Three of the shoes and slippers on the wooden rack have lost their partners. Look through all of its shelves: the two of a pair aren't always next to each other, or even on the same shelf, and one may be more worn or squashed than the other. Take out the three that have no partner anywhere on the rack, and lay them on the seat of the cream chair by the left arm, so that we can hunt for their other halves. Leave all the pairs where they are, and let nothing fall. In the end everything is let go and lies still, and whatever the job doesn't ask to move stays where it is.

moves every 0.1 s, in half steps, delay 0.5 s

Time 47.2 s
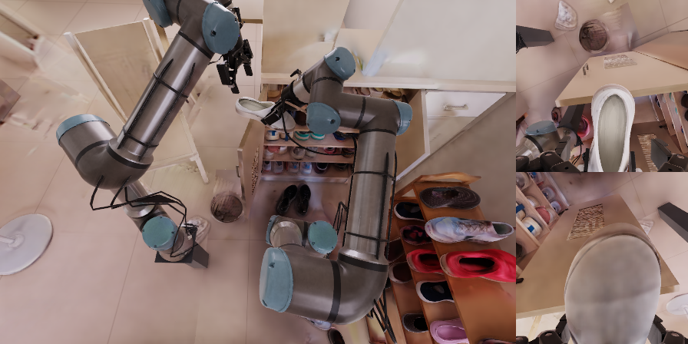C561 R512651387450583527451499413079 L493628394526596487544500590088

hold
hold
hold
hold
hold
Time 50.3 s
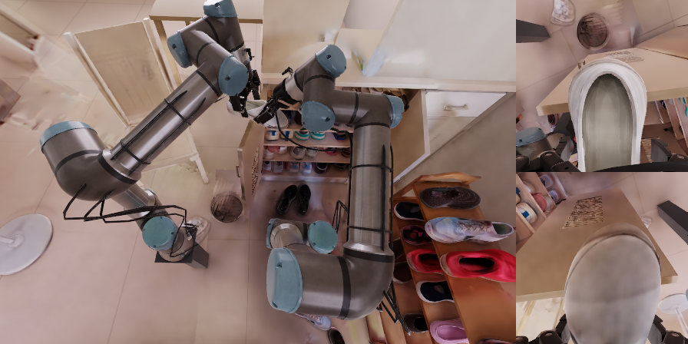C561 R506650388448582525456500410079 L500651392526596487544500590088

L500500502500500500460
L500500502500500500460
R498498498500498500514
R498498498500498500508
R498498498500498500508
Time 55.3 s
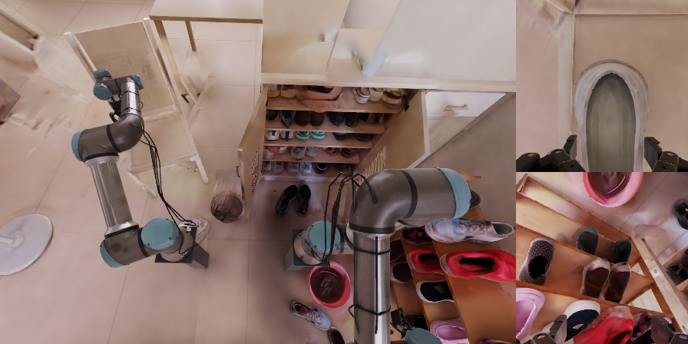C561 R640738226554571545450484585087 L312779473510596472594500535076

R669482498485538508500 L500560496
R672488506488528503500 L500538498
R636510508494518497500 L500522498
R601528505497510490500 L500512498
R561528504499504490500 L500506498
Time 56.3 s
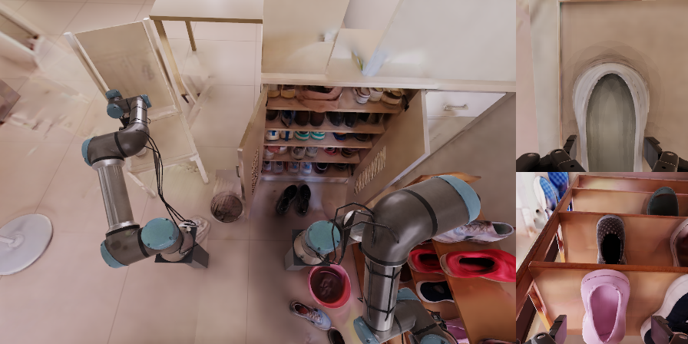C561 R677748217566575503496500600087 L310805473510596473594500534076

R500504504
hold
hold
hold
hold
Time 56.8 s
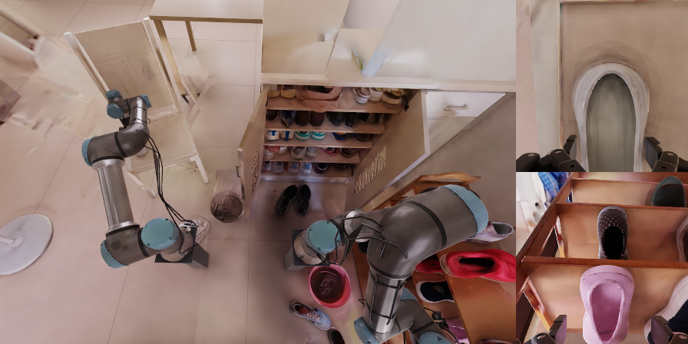C561 R680750217568573502497501600087 L310805473510596473594500534076

hold
R508508499 L500500502500500500514
R516518500502502498500 L500500502500500500513
R530534499502502496500 L500500502500500500513
R542546498499504494500 L500500502500500500513
R546550497499502494500 L500500502500500500513
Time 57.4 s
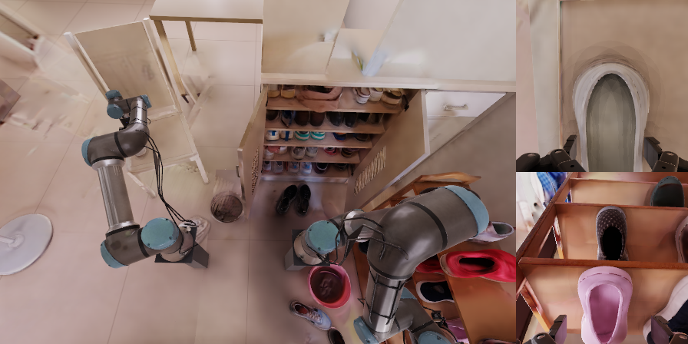C561 R681750218568573502497500600087 L310805473510596473594500534076

R546550497
R542544498
R540540498
R528528499
R520518498
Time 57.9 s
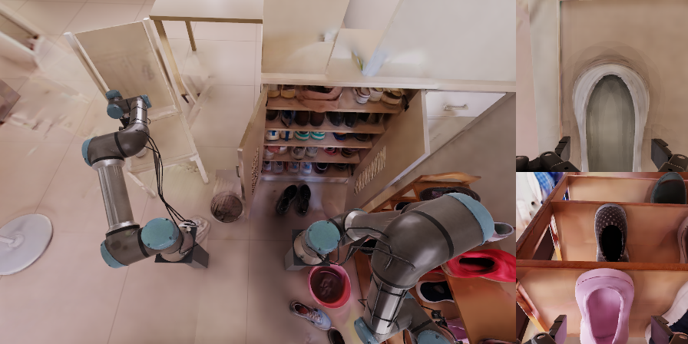C561 R683754218569572502498500600087 L310805473510596473594500534088

R510510499
R506504497
R504502498
hold
hold
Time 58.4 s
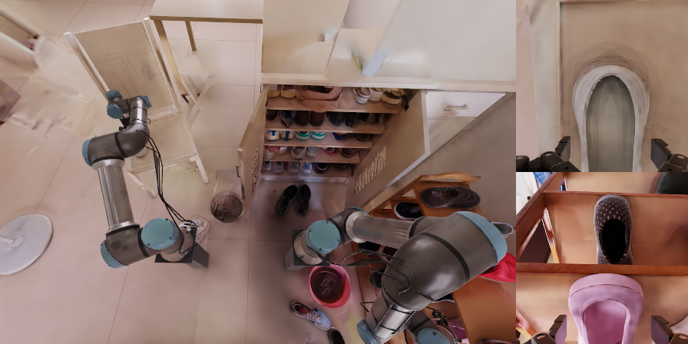C561 R690761218570571502498500600087 L310805473510596473594500534088

hold
hold
hold
hold
R498498500500500500460
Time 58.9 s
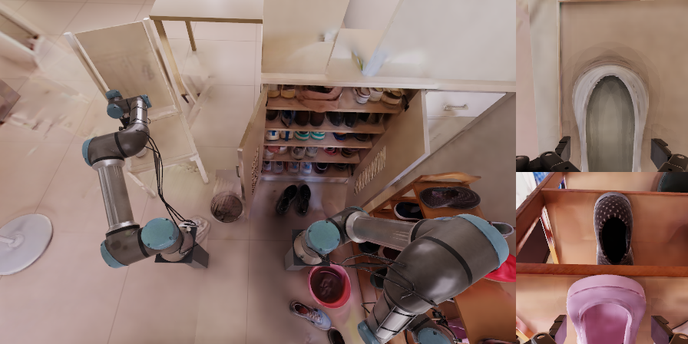C561 R690761218570571501498500600087 L310805473510596473594500534088

R498498500500500500460
R498498500500500500460
hold
R494486501500500500460
R488472501500500500460
R474468501500500500460
R462468502500500500460
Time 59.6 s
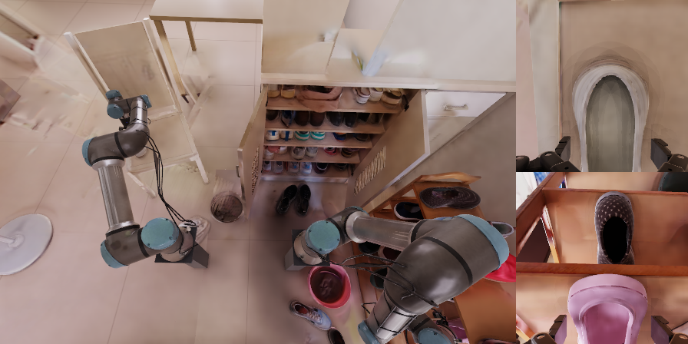C561 R691761218570571501498500600080 L310805473510596473594500534088

R468478501
R476486501
R486492501
R494496501
hold
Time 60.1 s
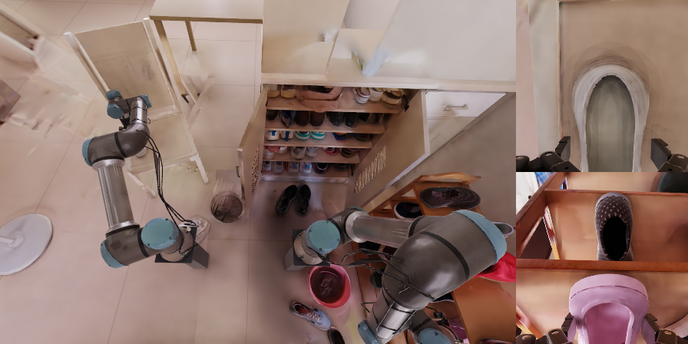C561 R689759218570571501498500600071 L310805473510596473594500534088

hold
hold
hold
R482498500 L498484504
R466496502 L497470508
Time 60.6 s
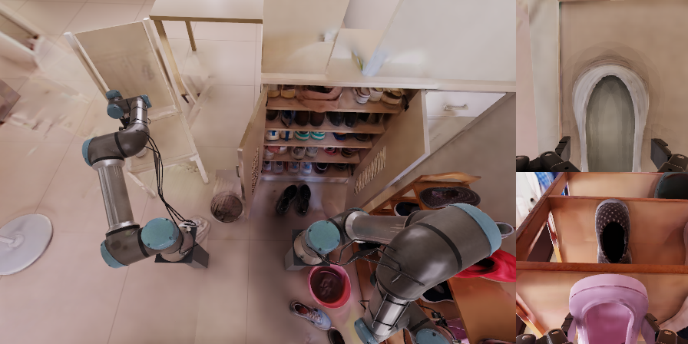C561 R686756218570571501498500600071 L310805473510596473594500534088

R433492495 L494442515
R407488492500500498490 L490420523
R386482484500498496490 L489386529
R373478479502496496490 L489360531
R377472477502492496490 L502336516498498498500
R383470474502490496490 L516318500495494494500
R395466475502486498490 L537308486493492495500
R405464474504484498490 L552298478493488493500
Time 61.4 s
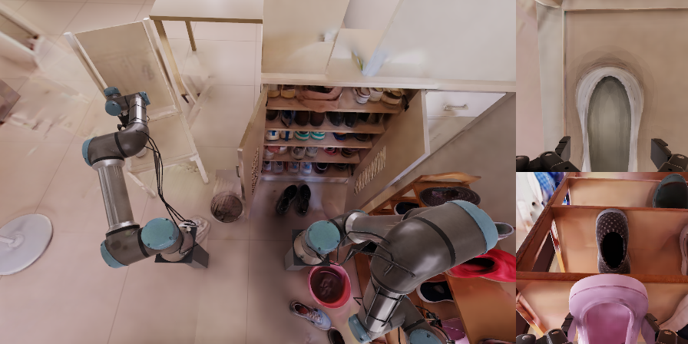C561 R677755217571571501498500600071 L309797476510596473594500534088

R413460473504480500490 L570298473493486495500
R418454470506478501490 L583302471491486495500
R415442473506470503490 L597308470492484497500
R407430474509462505490 L609314466492484497500
R395406499509448509490 L619320465492482499500
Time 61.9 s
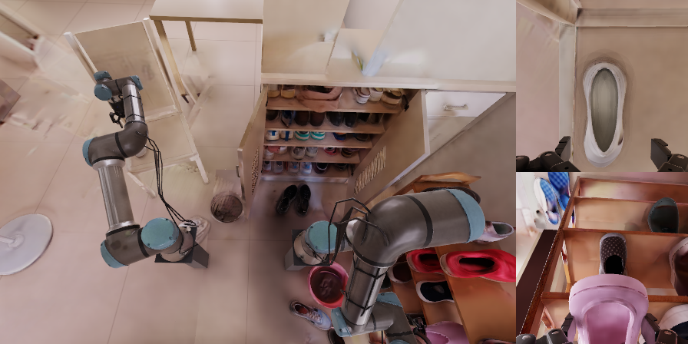C561 R659751213572570506493499600071 L311772477512595471593499536088

R384388524509438513490 L625324463492482501500
R389376576508428517490 L631330462492482501500
R396372620506422519490 L637334460492482501500
R418374657504420520490 L640338457494482503500
R437378682502422518490 L644342455494480503500
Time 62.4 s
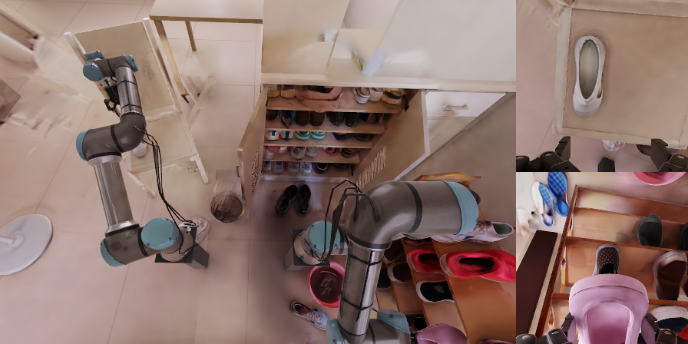C561 R646743209569570519478495597071 L324742473517594469590499544088

R458384697502426516490 L646344453496480502500
R471390706499430514490 L648348450496480504500
R480394711499434512490 L651352448498480504500
R486398713499436510490 L653354446498482504500
R486402715497438510490 L655356444500482504500
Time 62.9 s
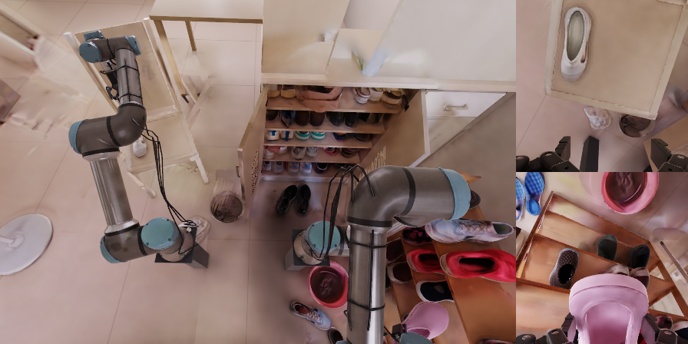C561 R631726224549575544444488582071 L345717467519593467585501552088

R484406715497440508490 L655358442500482504500
R480410715497440506490 L657362439502480504500
R474412716497440506490 L656364435503480506500
R464416717495440507490 L658368433503480506500
R456420716494442505490 L660370431505480506500
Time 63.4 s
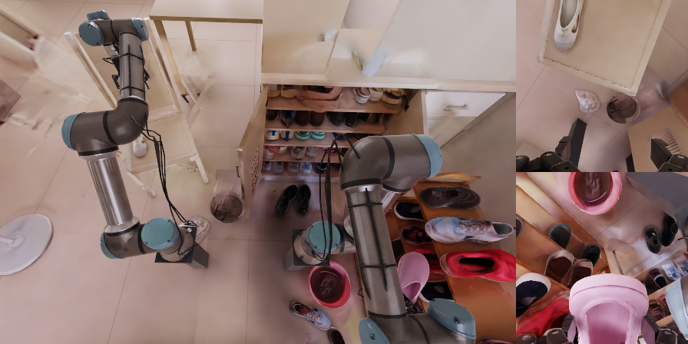C561 R628709256526577558420484558071 L367694460520593468579503561088

R442424715494442505490 L659372427505480506500
R432426712494442505490 L661374425504480504500
R417430708496442502490 L663378423506482503500
R407432705496440502490 L663380421506482503500
R394432698498440500490 L664384418506482503500
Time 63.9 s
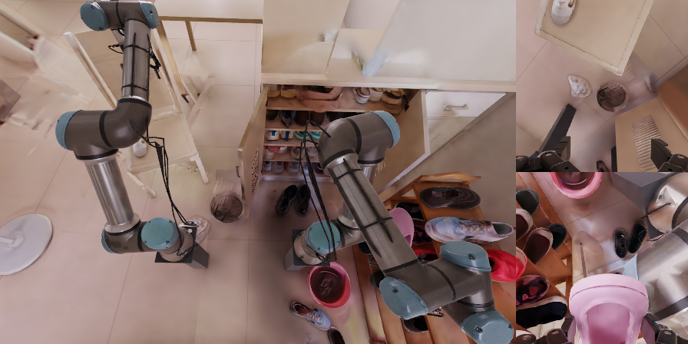C561 R625696288505579561407482531071 L391673451521594472573504568088

R384434693498442500490 L664388414508482503500
R371434687500442498490 L666392412508480503500
R362434679500442498490 L667396408508480503500
R349434669504442496490 L669404406508482503500
R340432660506444495490 L673410403508482503500
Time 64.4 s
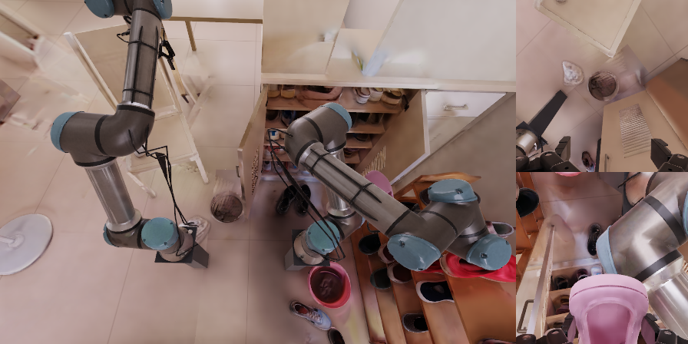C561 R614685320485580558402481502071 L415654440521595477566503575088

R329430649508444495490 L674420399506482503500
R322428639510444495490 L676430397506482503500
R312426628512444497490 L678444395506484503500
R307426619514442497490 L680458393504484504500
R300426607518442498490 L682476390505484506500
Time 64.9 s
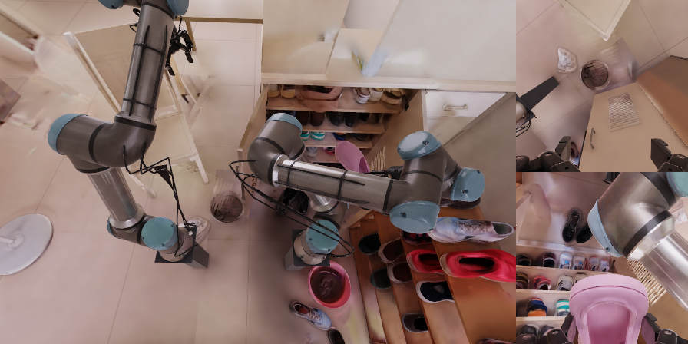C561 R595676348470580551406482472071 L441638426521596484558501582088

R295426598518442500490 L681488388503486506500
R288428589520442502490 L666500396503486506500
R283432581520442502490 L651508406500488504500
R278438574520440502490 L621512423500490504500
R276444566520440502490 L596512440500492502500
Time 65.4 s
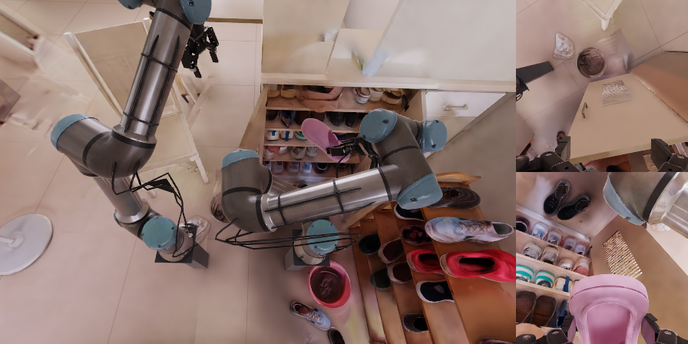C561 R568665369458579545417487445071 L468629411521597489550499586088

R287454557518446502490 L564510459
R300460549516450502490 L540506476
R335470537512460503490 L521504486
R366478528510468503490 L509502493
R410486520506480501490 L506502497
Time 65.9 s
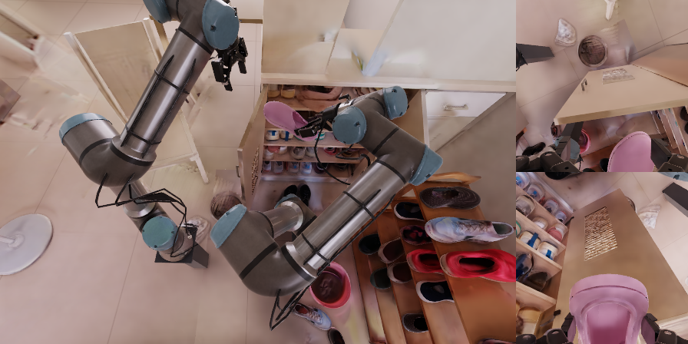C561 R537655382445574538438494422071 L490629396519598491545500589088

R445490512504488502490
R471494507502494502490
R486496503
R494498503
R496498502
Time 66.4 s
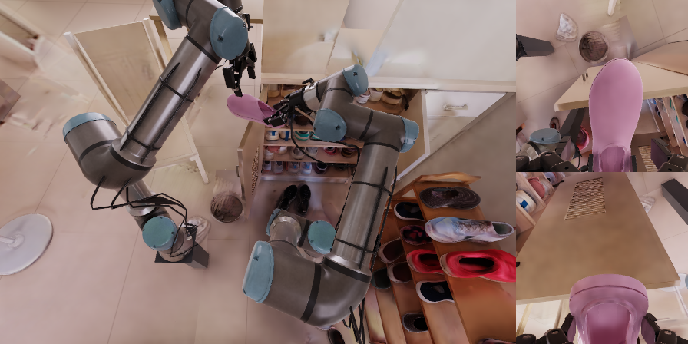C561 R511651388436571530457499410071 L495630393519598491543500590088

hold
hold
hold
hold
hold
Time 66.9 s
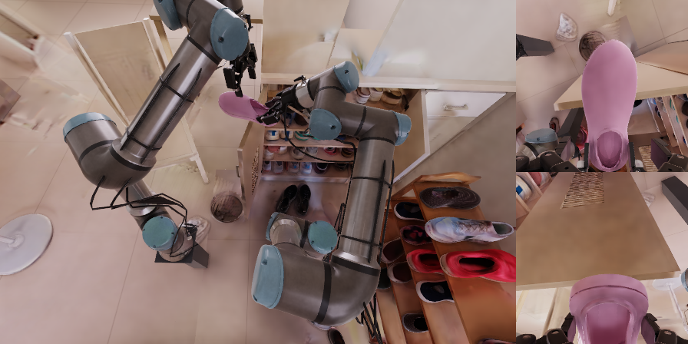C561 R507650389435571529459500409071 L495630393519598491543500590088

L502516500
L504532498
L512562495
L515588492
L519596490
L519598490
L517588490
L513576491
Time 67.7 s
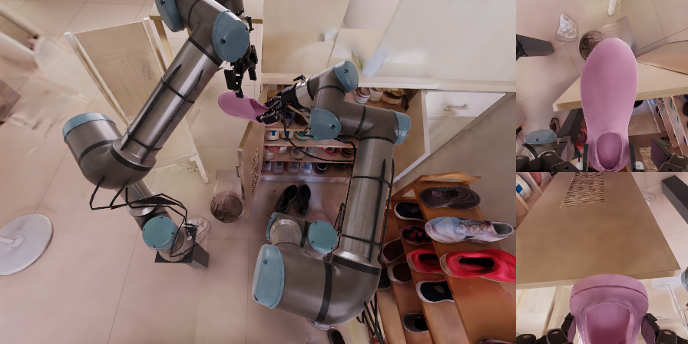C561 R507650389435570529459500409071 L496632393519598491543500590088

L509554493
L506534495
L504518496
L502508498
hold
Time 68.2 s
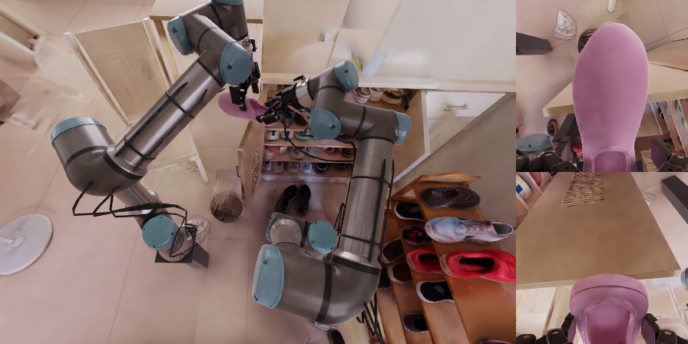C561 R507650389435570529459500409071 L499646392519598491543500590088

hold
hold
hold
hold
L500498500500500500460
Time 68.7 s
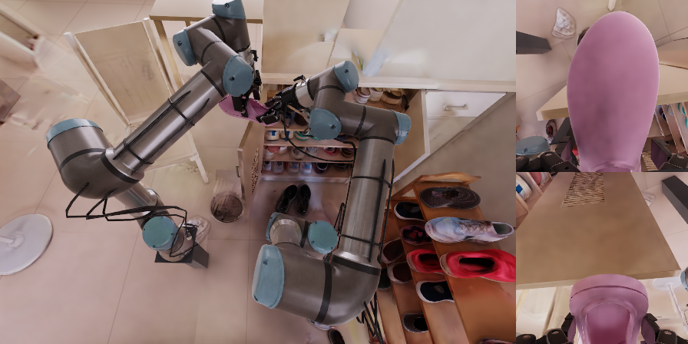C561 R507650389435571529459500409071 L499651392519598491543500590088

L500498500500500500460
L500498500500500500460
hold
L500500500500500500460
L500500500500500500460
L500500500500500500460
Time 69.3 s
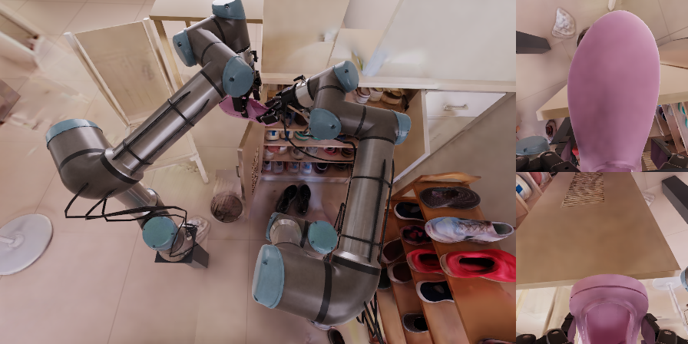C561 R507650389435571529459500409071 L499651392519598491543500590088

L500500500500500500460
R500500498500500500517
R500500498500500500517
R500500498500500500517
R500500498500500500517
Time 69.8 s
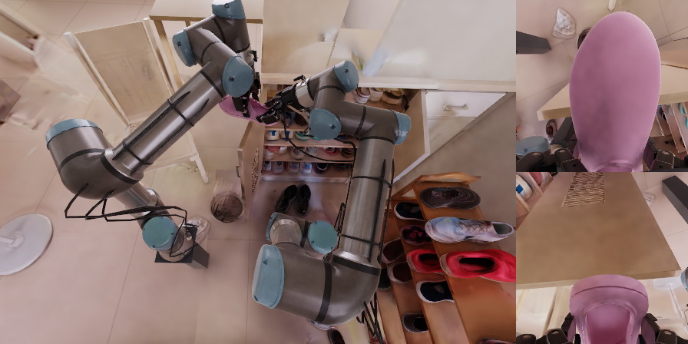C561 R507650389435571529459500409071 L499651392519598491543500590071

R513492493500500500517 L487500507
R525484489 L469500515
R554466478 L435504533
R575448470 L404506546500502500490
R614438458498508498500 L368520566500506500490
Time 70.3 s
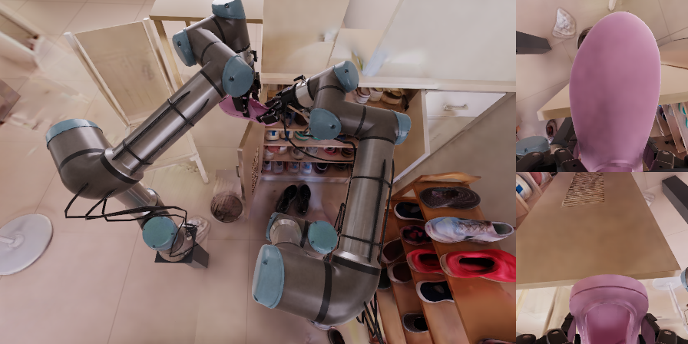C561 R507650389435571529459500409084 L499651392519598491543500590071

R647432448496518496500 L342534581500510500490
R678448449491538495500 L325550591498514500490
R700464451487556493500 L315564598498516500490
R713488456483574492500 L313578600498518500490
R721506459479586490500 L313592600498520502490
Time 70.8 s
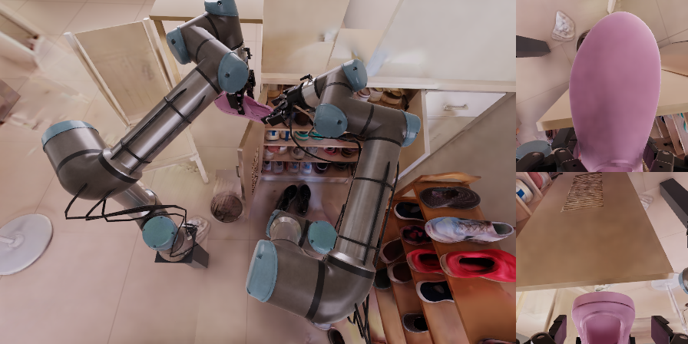C561 R514646386435571528459499409088 L491651396519598491544500590071

R725522460477594490500 L317602600498522502490
R727532460475598491500 L319608599498524502490
R728540454477602490500 L321614597498526500490
R728546448477602490500 L321618597498526500490
R727550440479604492500 L323622595498528500490
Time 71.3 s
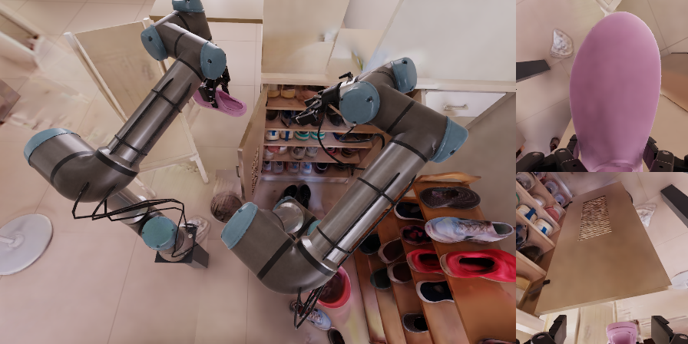C561 R543640379446575539437496423088 L465659411518598490551500586071

R724554432481604492500 L323626593498528500490
R721556422483604494500 L325630591498528500490
R718556415485602494500 L324632589498528500490
R713556405487602493500 L326634585498528500490
R708556396491602493500 L326634583498528500490
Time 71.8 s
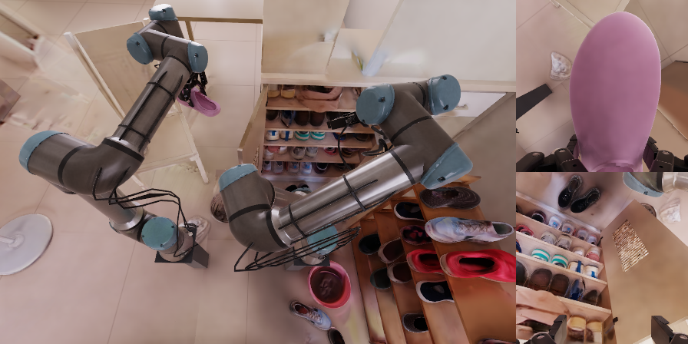C561 R577646373474582551407492465088 L438676426516598487561501579071

R703558386493602491500 L326636583500528500490
R698560379495602490500 L328636582500528500490
R691562367499602488500 L327638580500528498490
R684564360501604486500 L329640578500528498490
R675570351504606481500 L331644574500528498490
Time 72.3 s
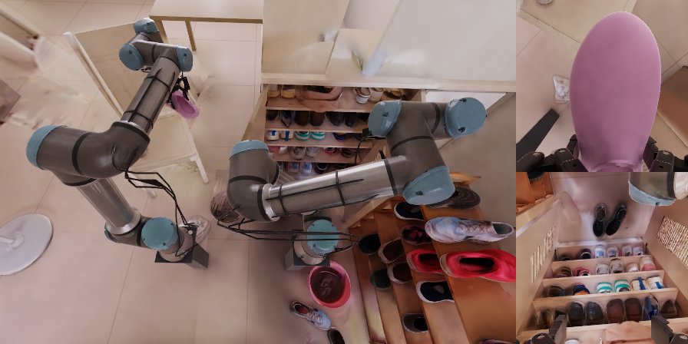C561 R607654363502587550401494513088 L415693439514598484571501570071

R667574346506608479500 L333648572500526500490
R652580341509608473500 L336652569500526500490
R640584337511608469500 L340658567500526500490
R626592340512604463500 L346664564500526500490
R614600341514600458500 L349670560500526500490
